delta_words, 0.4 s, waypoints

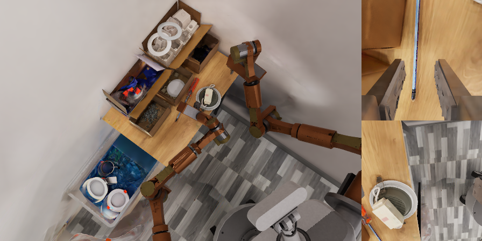R 256 1142 471, 1 100 0, 75 -1 -66, 84. L 25 1231 347, -30 86 41, 83 45 -33, 20. Camera 1295, -1 97 24, 100 1 0

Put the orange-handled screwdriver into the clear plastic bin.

R right 0 tipaway 0 L left 13 down 3 near 9 tipnear 2 cw 1 tipleft 4 close 2
